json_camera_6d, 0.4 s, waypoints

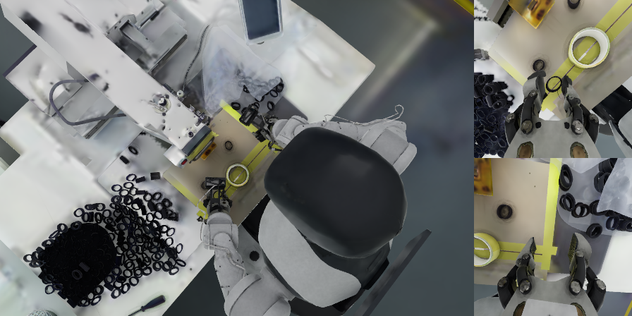R 85 -120 1283, -40 -19 90, 56 -82 8, 67. L -72 130 1238, -9 -45 89, 99 1 11, 29. Camera 1313, 0 -16 -99
{"right": {"position": [0.085, -0.120, 1.283], "rotation": [-0.725, -0.536, -0.432, 0.563, -0.823, 0.077], "gripper": 0.067}, "left": {"position": [-0.072, 0.130, 1.238], "rotation": [0.058, -0.893, -0.445, 0.994, 0.011, 0.107], "gripper": 0.029}}

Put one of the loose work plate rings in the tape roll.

{"right": {"position": [0.111, -0.173, 1.291], "rotation": [-0.618, -0.666, -0.417, 0.720, -0.693, 0.039], "gripper": 0.054}, "left": {"position": [-0.035, 0.078, 1.253], "rotation": [0.107, -0.889, -0.446, 0.993, 0.075, 0.088], "gripper": 0.010}}
